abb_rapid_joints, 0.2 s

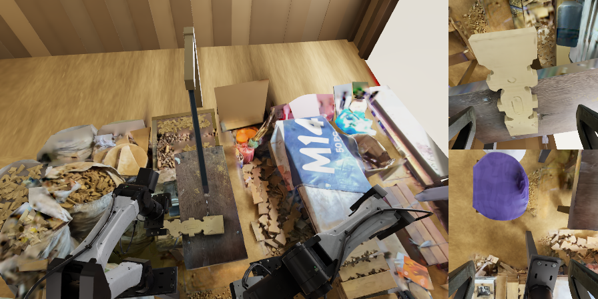R joints 116 64 69 -82 3 16, -78 -88 199, -5 23 -97, 99 16 -1, 81. L joints -12 68 44 -60 14 -99, 180 189 78, 4 -25 -97, 100 -7 6, 91. Camera -127 2 916, 57 -4 -82, -9 -100 -2
T_ROB_R: MoveAbsJ [116.2,63.7,69.0,-81.9,3.4,16.2], vmax, fine, tool0;
T_ROB_R: g_MoveTo 80.9;
T_ROB_L: MoveAbsJ [-12.3,68.1,44.3,-60.5,13.8,-98.6], vmax, fine, tool0;
T_ROB_L: g_MoveTo 90.8;

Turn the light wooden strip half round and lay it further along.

T_ROB_R: MoveAbsJ [116.7,64.5,69.8,-82.0,4.1,16.3], vmax, fine, tool0;
T_ROB_R: g_MoveTo 81.7;
T_ROB_L: MoveAbsJ [-13.5,67.5,42.6,-61.5,14.4,-103.4], vmax, fine, tool0;
T_ROB_L: g_MoveTo 90.2;
